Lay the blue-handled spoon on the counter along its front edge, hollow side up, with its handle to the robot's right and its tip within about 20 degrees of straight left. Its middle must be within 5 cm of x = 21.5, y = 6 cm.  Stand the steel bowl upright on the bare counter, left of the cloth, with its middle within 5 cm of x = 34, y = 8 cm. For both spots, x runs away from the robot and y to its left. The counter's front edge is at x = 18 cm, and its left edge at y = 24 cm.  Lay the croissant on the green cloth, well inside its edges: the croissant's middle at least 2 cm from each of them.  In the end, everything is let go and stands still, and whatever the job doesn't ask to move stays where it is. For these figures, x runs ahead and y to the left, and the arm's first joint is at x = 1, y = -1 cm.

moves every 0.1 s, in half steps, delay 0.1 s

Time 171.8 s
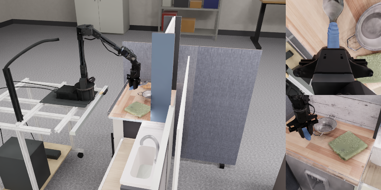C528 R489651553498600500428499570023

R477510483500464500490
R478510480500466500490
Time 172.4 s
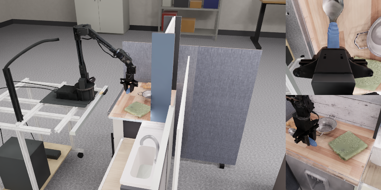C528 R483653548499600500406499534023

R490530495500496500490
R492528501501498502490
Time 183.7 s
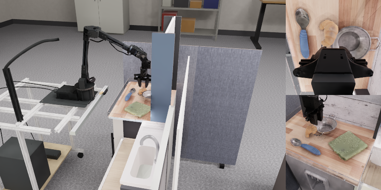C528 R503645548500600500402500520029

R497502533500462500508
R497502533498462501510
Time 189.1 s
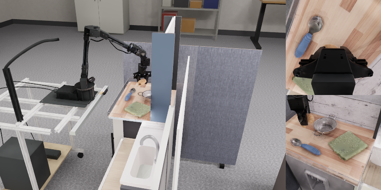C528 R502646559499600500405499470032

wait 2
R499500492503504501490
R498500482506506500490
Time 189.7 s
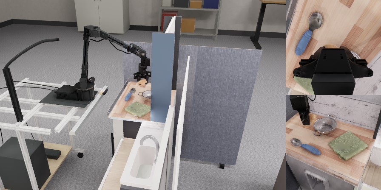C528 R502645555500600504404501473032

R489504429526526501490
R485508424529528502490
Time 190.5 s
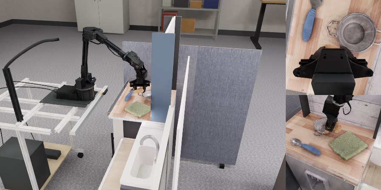C528 R499645534503595531400503499032

R496508453520516503490
R495522457517516505490
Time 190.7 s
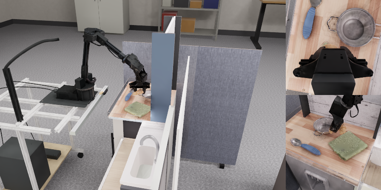C528 R498646529503592539400502505032

R495530463519514506490
R496532465518512504490
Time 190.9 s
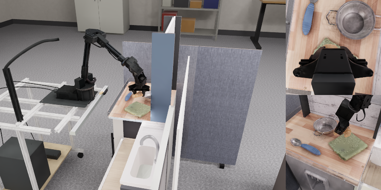C528 R498647526504590543400500509032

R496534478511508502490
R500534494505504502490
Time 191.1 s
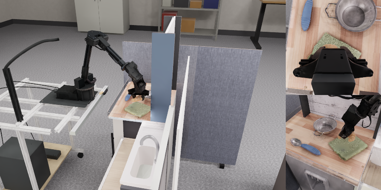C528 R497650522504588547401498512032

R503530501
R501528504
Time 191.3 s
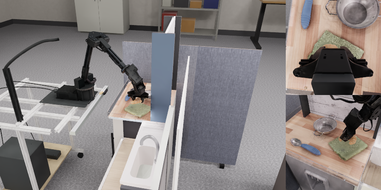C528 R496652522503587549401497512032

R502524506
R502522506
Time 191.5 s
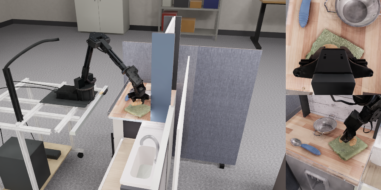C528 R497654521504587548401497512032

R501522504
R499522504
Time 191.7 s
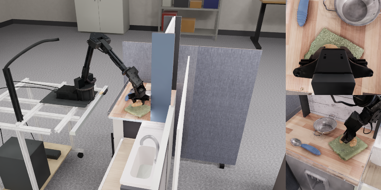C528 R497655521504588548401498512032

R500522506
R498516507503502501519
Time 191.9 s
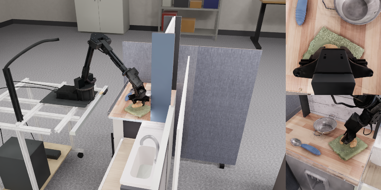C528 R498656521504588548401498512032

R498512507503502501519
R498510507502502499515
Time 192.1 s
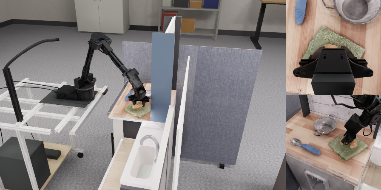C528 R498657521504588548401498512040

R498510507
R498508507
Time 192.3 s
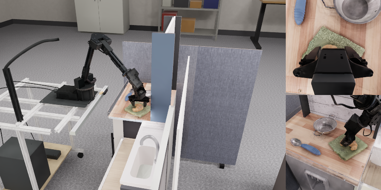C528 R497657521504588548401498513049

R498508507
R499506504
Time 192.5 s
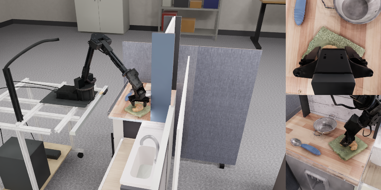C528 R497658521505587548401498513049

R499504503
hold
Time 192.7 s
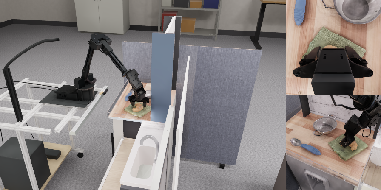C528 R497658522505587549401498513049

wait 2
R499488492
R498474484
R493442475490498502500
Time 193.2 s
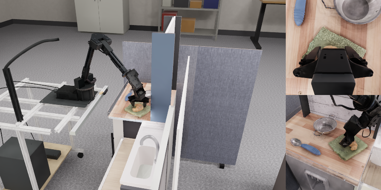C528 R497658522504587549401497513049

R489410464479500501500
R488408472468500499506
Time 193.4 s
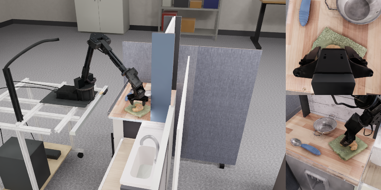C528 R496653520502588548401496513049

R486420484461500499506
R488444496471498502505
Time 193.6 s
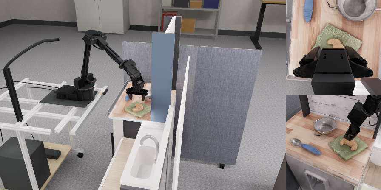C528 R494643516503594534401498516054

R494460502481496500500
R495480504490498502500
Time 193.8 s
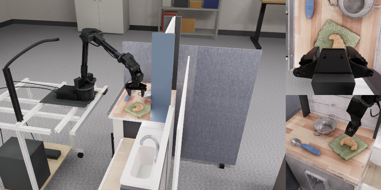C528 R494640516503596528401499514055

R496490501
R496494499
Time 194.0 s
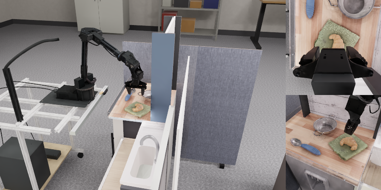C528 R494639516504596527401500514055

R496494499
R496496499
R496494499
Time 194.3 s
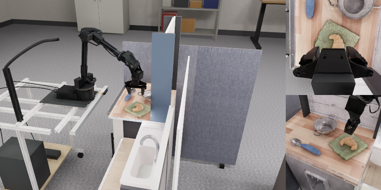C528 R494639516504596526401500514055

R498496501
hold
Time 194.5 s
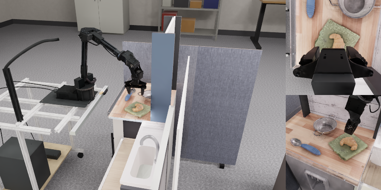C528 R494638516503597526401499514055

hold
hold
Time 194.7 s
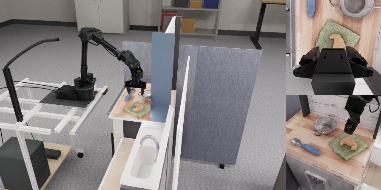C528 R494638516503597526401499514055

hold
hold
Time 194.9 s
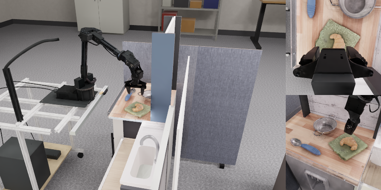C528 R494638516503597526401499514055

hold
hold
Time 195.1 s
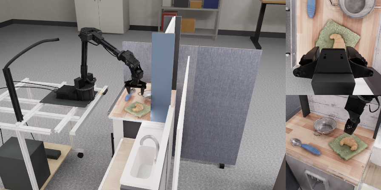C528 R494638516503597526401499514055

hold
hold
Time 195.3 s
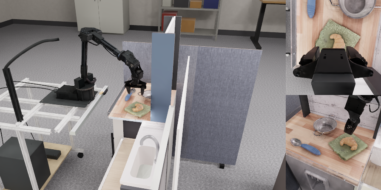C528 R494638516503597526401499514055

hold
hold
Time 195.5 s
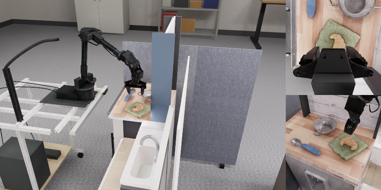C528 R493638516503597526401499514055

hold
hold
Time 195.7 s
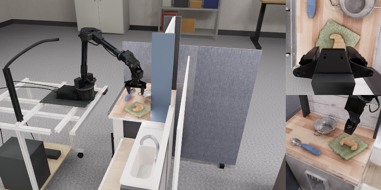C528 R493638516503597526401499514055

done
